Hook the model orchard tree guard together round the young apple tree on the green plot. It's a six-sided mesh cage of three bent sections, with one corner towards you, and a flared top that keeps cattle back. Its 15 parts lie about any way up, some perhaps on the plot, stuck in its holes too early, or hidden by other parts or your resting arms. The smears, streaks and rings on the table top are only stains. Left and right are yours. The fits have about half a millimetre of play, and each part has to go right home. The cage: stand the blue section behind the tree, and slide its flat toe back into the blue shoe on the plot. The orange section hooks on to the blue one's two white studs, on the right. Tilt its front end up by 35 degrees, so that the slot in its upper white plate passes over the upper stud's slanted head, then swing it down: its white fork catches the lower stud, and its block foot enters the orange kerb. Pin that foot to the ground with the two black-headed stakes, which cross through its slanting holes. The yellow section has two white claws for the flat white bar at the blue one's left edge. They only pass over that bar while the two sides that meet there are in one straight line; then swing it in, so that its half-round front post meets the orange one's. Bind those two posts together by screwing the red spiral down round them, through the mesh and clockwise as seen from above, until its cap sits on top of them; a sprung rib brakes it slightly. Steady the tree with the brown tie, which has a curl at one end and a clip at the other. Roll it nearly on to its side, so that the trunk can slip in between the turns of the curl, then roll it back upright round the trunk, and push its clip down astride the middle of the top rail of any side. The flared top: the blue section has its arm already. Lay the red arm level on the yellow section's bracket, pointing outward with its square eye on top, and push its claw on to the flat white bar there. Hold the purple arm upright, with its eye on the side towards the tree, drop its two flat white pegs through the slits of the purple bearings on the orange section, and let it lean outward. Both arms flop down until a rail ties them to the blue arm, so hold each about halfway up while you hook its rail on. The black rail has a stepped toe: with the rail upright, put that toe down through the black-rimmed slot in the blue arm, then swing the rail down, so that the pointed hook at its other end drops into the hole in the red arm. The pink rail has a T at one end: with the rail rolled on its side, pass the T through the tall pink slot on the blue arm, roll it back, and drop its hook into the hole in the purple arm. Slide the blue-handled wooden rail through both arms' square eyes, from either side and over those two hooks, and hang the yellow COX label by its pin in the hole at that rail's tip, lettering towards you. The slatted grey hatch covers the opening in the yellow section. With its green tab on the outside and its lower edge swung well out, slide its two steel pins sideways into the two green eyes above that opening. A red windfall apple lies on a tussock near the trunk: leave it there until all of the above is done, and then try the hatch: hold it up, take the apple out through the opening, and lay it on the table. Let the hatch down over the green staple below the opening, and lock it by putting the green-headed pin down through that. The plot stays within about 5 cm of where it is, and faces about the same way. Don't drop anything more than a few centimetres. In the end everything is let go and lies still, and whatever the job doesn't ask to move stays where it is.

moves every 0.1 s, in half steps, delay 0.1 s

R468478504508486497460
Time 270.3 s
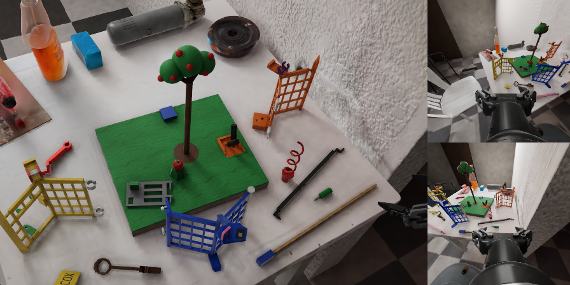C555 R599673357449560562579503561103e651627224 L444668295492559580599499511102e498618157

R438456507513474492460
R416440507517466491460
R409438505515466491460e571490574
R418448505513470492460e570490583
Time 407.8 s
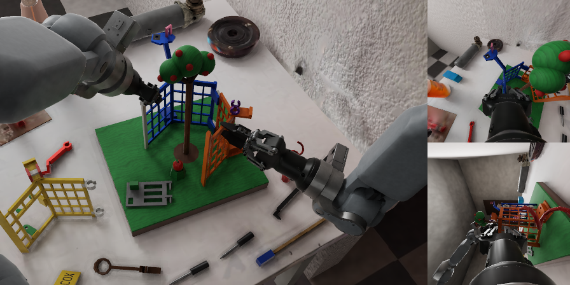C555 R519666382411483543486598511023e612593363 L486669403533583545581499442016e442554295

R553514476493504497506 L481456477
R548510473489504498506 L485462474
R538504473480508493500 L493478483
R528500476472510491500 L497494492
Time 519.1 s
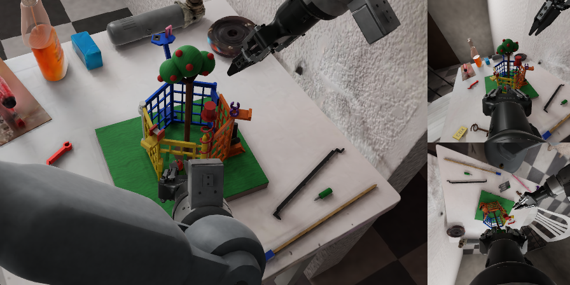C555 R519621376463592514428481433032e636558354 L499658358484559579599508515017e438558293

R482518491485522474500
R476522492487522474500
R485514497493512483500
R486510499493512485500
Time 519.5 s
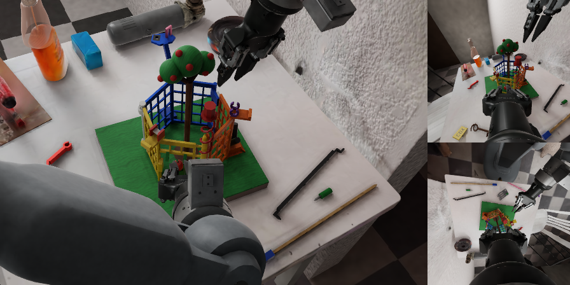C555 R515625373480598508418488444032e619548357 L499658358484559579599508515017e438558293

R487514494491516483500e436458494
R482516493493512483500e429452491
R492506503498508490500
R495504505499508492500
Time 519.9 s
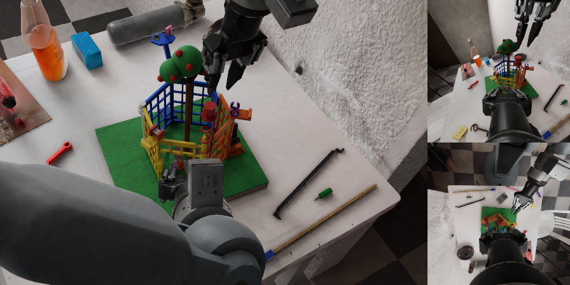C555 R512628371490599504413493452032e608542356 L499658358484559579599508515017e438558293

R496506499496508491500
R493506497496508491500e459472487
R494508499497508492500e463468485
R494504503499506492500
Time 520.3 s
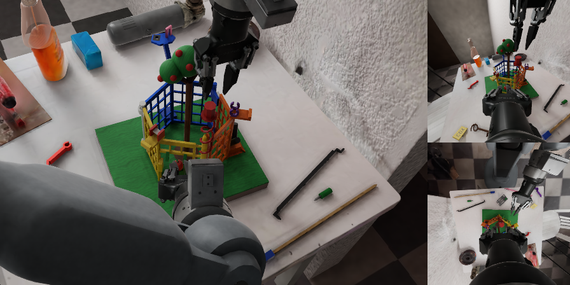C555 R511630370496600501410497456032e602539355 L499658358484559579599508515017e438558293

R494504501497506492500
R494504499497506492500
R498504500499504496500
Re493490493
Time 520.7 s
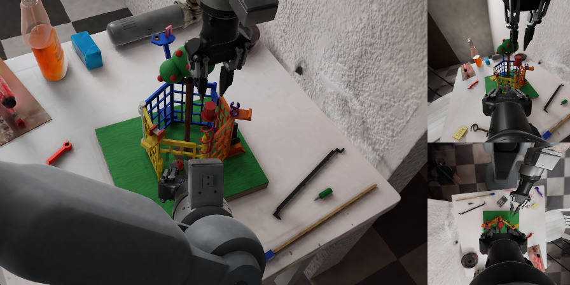C555 R510631369500600499409500459032e597537354 L499658358484559579599508515017e438558293

Re497488494
hold
hold
hold
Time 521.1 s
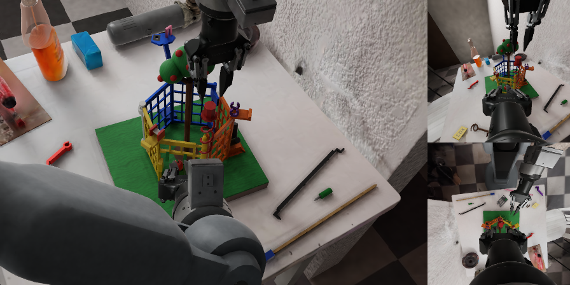C555 R510631370500600499408500460032e596537354 L499658358484559579599508515017e438558293

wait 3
R498510500
R496522501
R500530500
R502530500
R502518500
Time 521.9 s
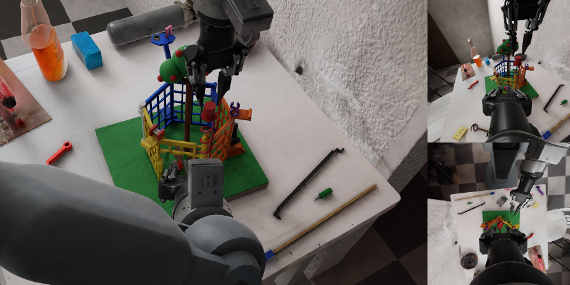C555 R510635370500600499409500459032e595538354 L499658358484559579599508515017e438558293

R502516500
R500516500
R502518500
R502514500
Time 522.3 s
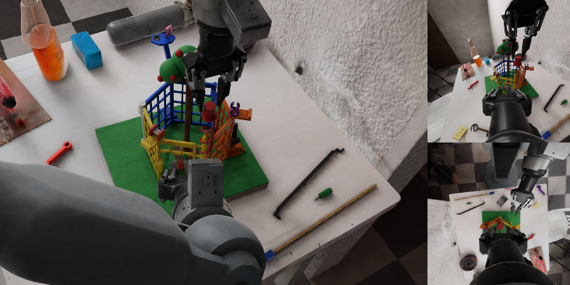C555 R510638370500600499409500460032e595539355 L499658358484559579599508515017e438558293

R502510500500500498477
R500506502500500498477
R500502502500502500483
R500502502500502500490
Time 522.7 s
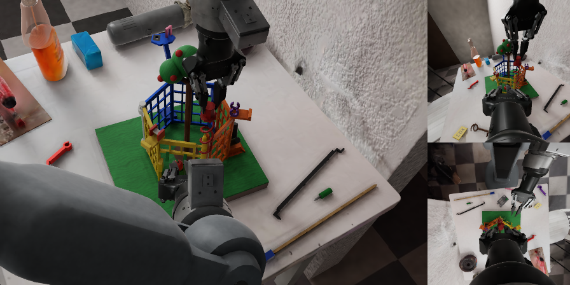C555 R510639369501600499409501459020e594539355 L499658358484559579599508515017e438558293

R500502502500502500490
R500500502500500500490
R500500502500548500490
R500500502500596500490
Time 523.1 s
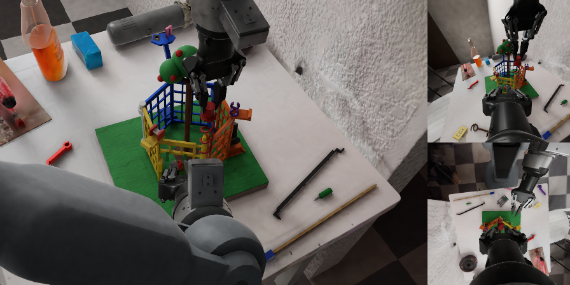C555 R509639369500600499404500473020e594539355 L499658358484559579599508515017e438558293

R503500504502610500490
R503498504500610500490
R500498502500610500490
R501500504500610498490
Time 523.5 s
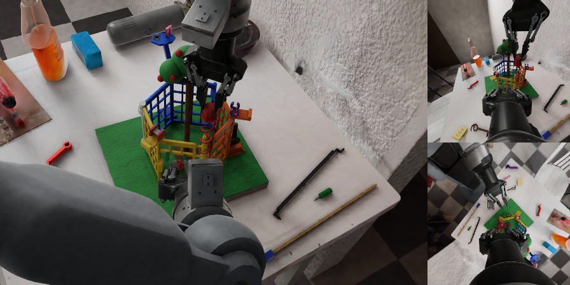C555 R510639370499600499416500554020e593537354 L499658358484559579599508515017e438558293

R500504502500560498490e498506502
R500510502500514500490e498502500
R498514500
R502510500
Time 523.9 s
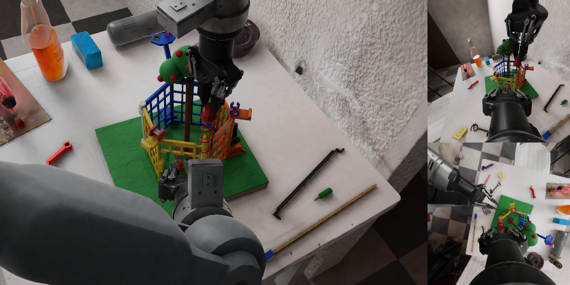C555 R510640370499600499433500574020e593537354 L499658358484559579599508515017e438558293

R500504500500500500514
R500502500500500500513e495492495
R500502500500500500511e495492495
hold
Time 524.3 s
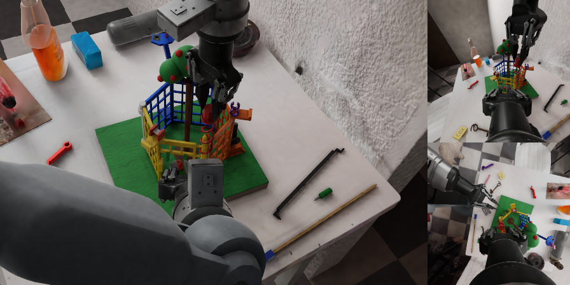C555 R509641370499600499433500574031e593536353 L499658358484559579599508515017e438558293

hold
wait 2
R500500500500452500500
R500500500500406500500
R504500499500392498500
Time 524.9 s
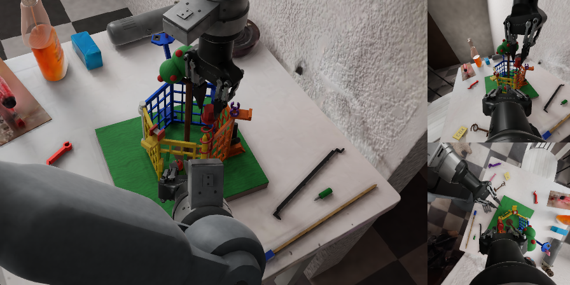C555 R509641370499600499411500546032e593537353 L499658358484559579599508515017e438558293

R504500499500392498500e511526516
R499500496498390500500e516534519
R497502494496390501500
R497502496498438500500
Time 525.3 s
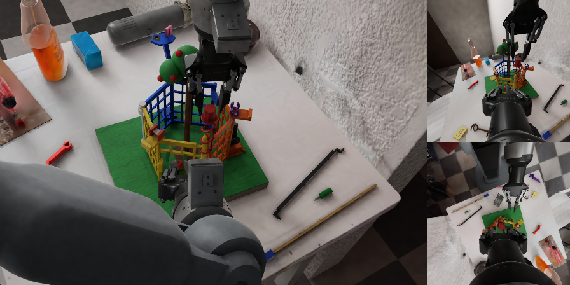C555 R510640370501600499406501465032e594540355 L499658358484559579599508515017e438558293

R499502496498486500500
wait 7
R500502502
R501506504
R501504504502500500477
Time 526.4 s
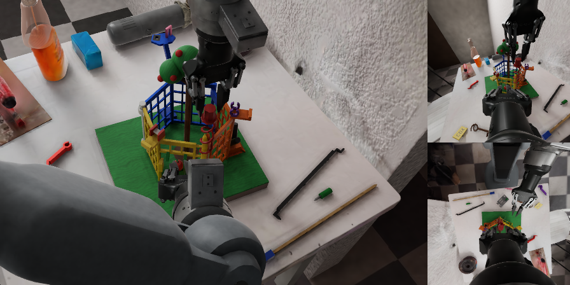C555 R510641370501600499409501459032e594541356 L499658358484559579599508515017e438558293

R500502502502500500477
R500500500500502500484
R500500500500502500490
R500500500500500500490
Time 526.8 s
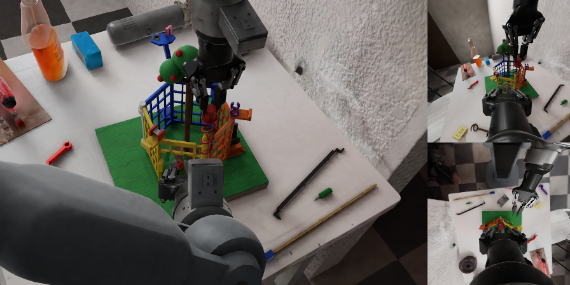C555 R510641370501600499408501460020e594541356 L499658358484559579599508515017e438558293

R500500500500500500490
R500500500500548500490
R500500502500596502490
R503498504502610500490
R503498504502610498490
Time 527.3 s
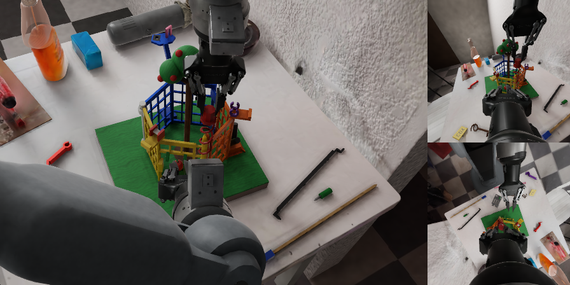C555 R510642370500600499403500525020e594540355 L499658358484559579599508515017e438558293

R500498502502610498490e501506504
R499498504502610500490e505510505
R498500500500562502490
R500502502500514500490
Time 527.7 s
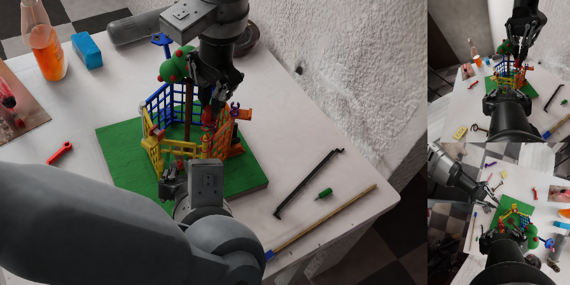C555 R510642371500600499433500574020e594540355 L499658358484559579599508515017e438558293

R500502500500500500514
R498502502500500500513e495488493
R498502502500500500510e495488493
R501498506
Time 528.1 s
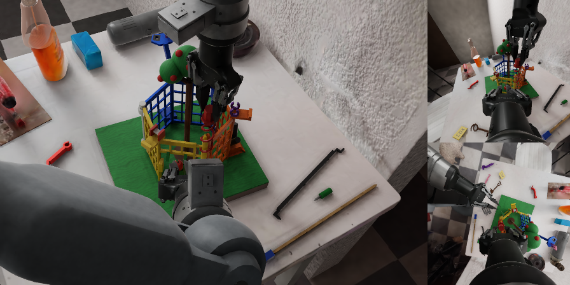C555 R510642370500600499432501574031e594540355 L499658358484559579599508515017e438558293

R501498504
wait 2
R500498502500454500500
R500498502500406500500
R502498502500390500500
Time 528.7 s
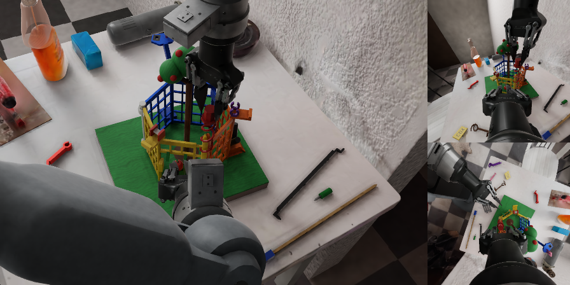C555 R510642371500600499407500536031e594540355 L499658358484559579599508515017e438558293

R502500500500390500500
R501500496500392500500e510524512
R499502494500390498500e513532518
R499502494498438500500
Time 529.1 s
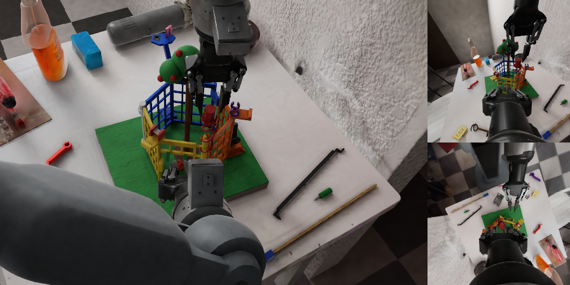C555 R510642371501600500406501466031e594541356 L499658358484559579599508515017e438558293

R497502494498486500500
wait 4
R500498498
R499494496
R500494498500500500478
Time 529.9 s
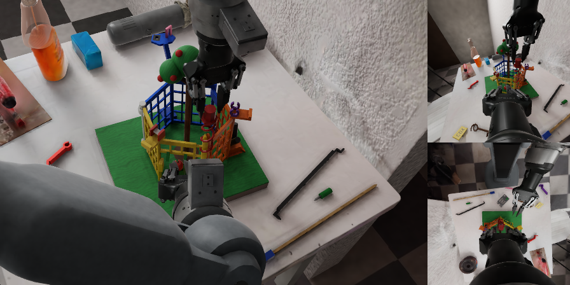C555 R510642370501600499408501460028e595543357 L499658358484559579599508515017e438558293

R498496500500500502478
R498498500500500502484
R500498500500500500491
R500498500500500500491
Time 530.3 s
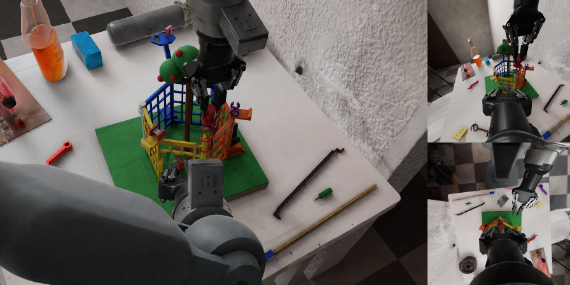C555 R510641370501600499408501460019e595543357 L499658358484559579599508515017e438558293

R498498500500500500491
R498498500500546500490
R500498500500594500490
R503498504502610500490
R501498504502610500490
R500498502502610500490
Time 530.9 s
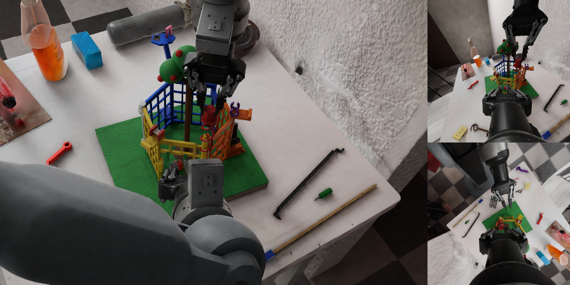C555 R510641370500600498406501535019e594541356 L499658358484559579599508515017e438558293

R501498504502610500490
R501502504502562500490
R501508504500514500490
R500512502
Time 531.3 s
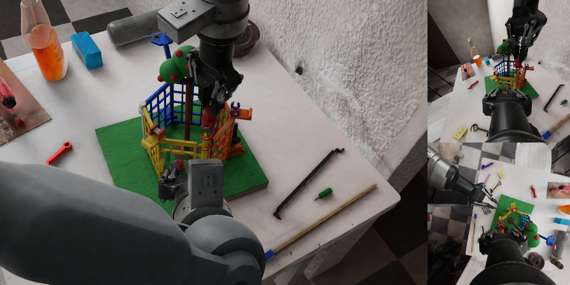C555 R510642370500600499433501574019e594540355 L499658358484559579599508515017e438558293

R500512502e490482490
R500506502502500500514e490478488
R503500504504500499514
R500498502502500500511
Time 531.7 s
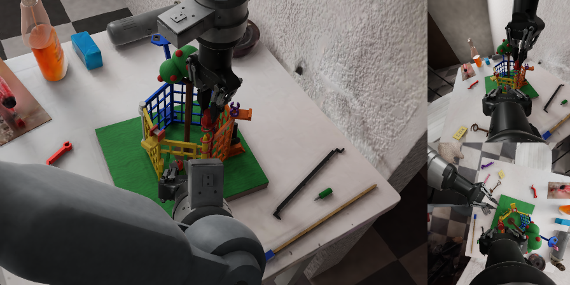C555 R510644370499600499433500574030e593539355 L499658358484559579599508515017e438558293

hold
hold
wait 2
R502500502500452500500
R502500502500404500500
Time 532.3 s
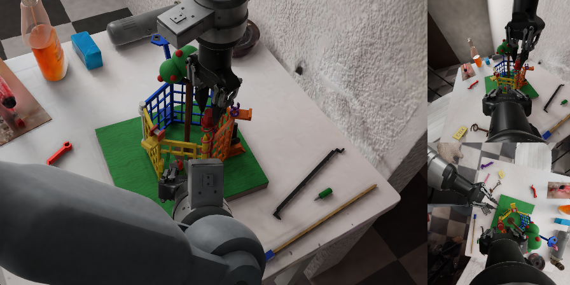C555 R509643370499600499416500555031e593539355 L499658358484559579599508515017e438558293

R502500500500390498500
R502500498500390498500e508522511
R499500496498390500500e513530516
R499504492496392501500
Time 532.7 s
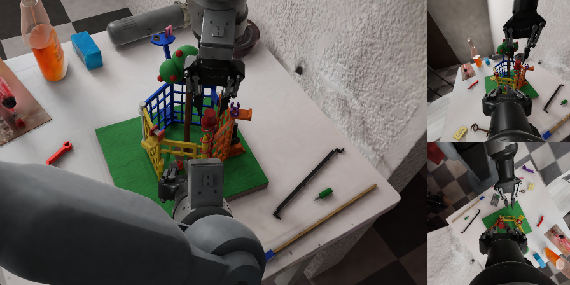C555 R510643371501600500401501485031e593541355 L499658358484559579599508515017e438558293

R497504492498438500500
R497502492498486500500
R499502496
R499502496
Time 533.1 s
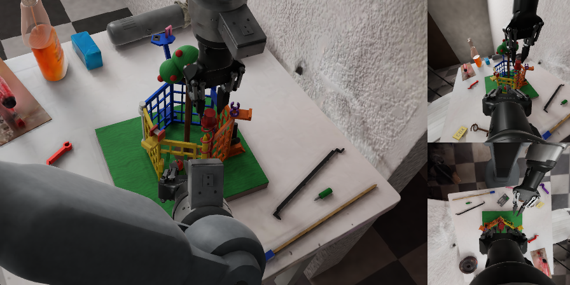C555 R510643370501600500408501460031e594543357 L499658358484559579599508515017e438558293

R499502496
R499502496
R499502496
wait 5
R500500498
R500500498500500500477
R500500500500498500477
R500500500500498500484
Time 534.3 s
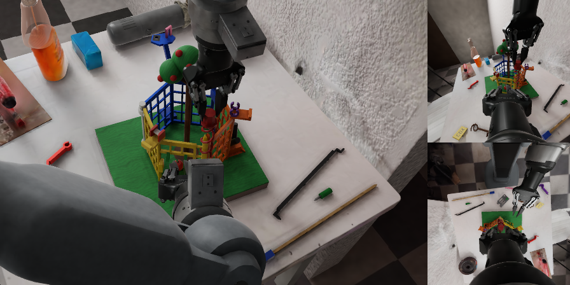C555 R510644370501600499408501460020e594543357 L499658358484559579599508515017e438558293

R498500500500500500490
R498500500500500500490
R498500500500500500490
R500500500500548500490
R500498500500596502490
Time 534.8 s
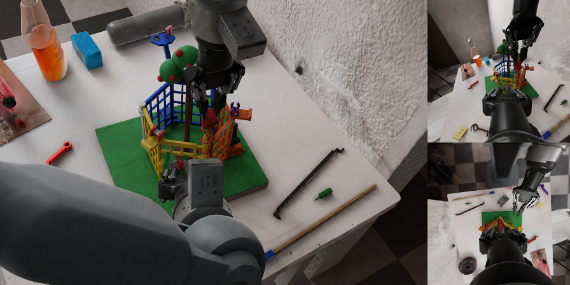C555 R510644369501600499404500474020e594543357 L499658358484559579599508515017e438558293

R501498504502608500490
R502498502502608498490
R502498502500610498490
R501498504500610500490e507510505
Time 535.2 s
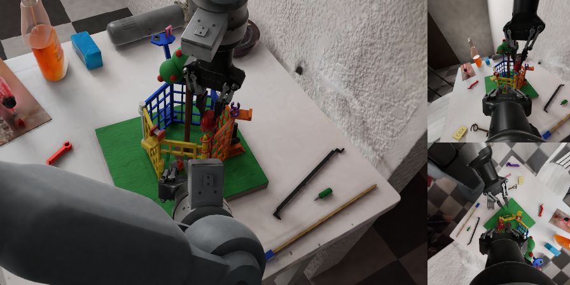C555 R510644370500600499422501562020e594542356 L499658358484559579599508515017e438558293

R501502504500562500490e503506504
R498508500500514500490
R500512502
R500510500
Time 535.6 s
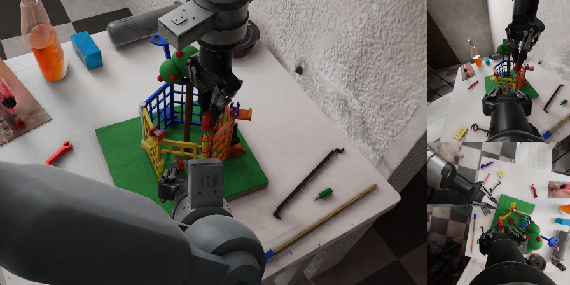C555 R510645370499600499433500574020e594542356 L499658358484559579599508515017e438558293

R500508500500500500514e493486493
R500504500500500500512e492484491
R503500504502498498510
R503498504
